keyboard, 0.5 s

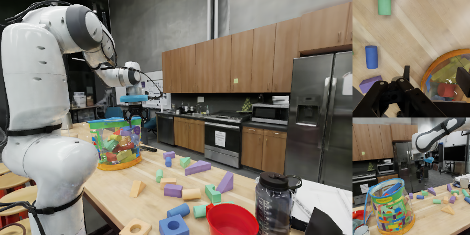R -226 185 935, 1 100 -2, -100 1 -8, 66. Camera 452, 0 15 99, 100 3 0

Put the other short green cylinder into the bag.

> d73 f100 s53 e1 x1
